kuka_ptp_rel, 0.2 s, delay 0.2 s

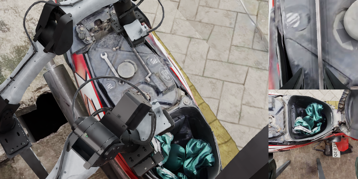R joints 15 77 99 -84 8 14, 275 -161 522, 49 -2 -87, -3 -100 1, 98. L joints 10 149 141 -83 24 105, 495 226 254, 4 -40 -92, -100 7 -7, 26. Camera 81 -414 1444, 24 37 -90, 84 -54 0

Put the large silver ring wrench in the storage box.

R: GRIP(98.2)
L: PTP_REL {A1 -0.09, A2 -0.06, A3 -1.28, A4 0.73, A5 0.00, A6 0.00}
L: GRIP(26.5)
